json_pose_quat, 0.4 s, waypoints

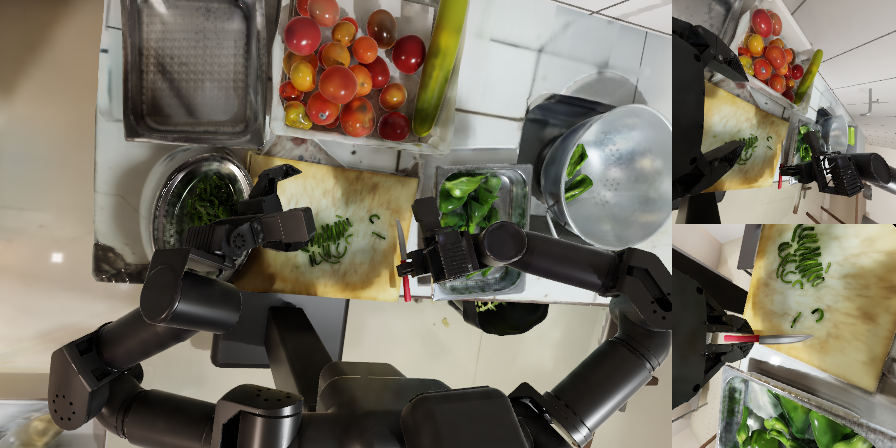R 209 -126 204, -34 -10 -93, 27 -96 0, 15. L 355 169 344, 30 -65 -70, -93 -37 -6, 103. Camera 385 339 1195, -8 -26 -96, 14 -96 25
{"right": {"position": [0.209, -0.126, 0.204], "rotation": [0.024, 0.974, 0.133, -0.180], "gripper": 0.015}, "left": {"position": [0.355, 0.169, 0.344], "rotation": [0.195, 0.757, -0.525, 0.336], "gripper": 0.103}}

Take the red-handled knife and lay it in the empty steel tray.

{"right": {"gripper": 0.000}, "left": {"position": [0.319, 0.158, 0.320], "rotation": [0.201, 0.759, -0.553, 0.278]}}
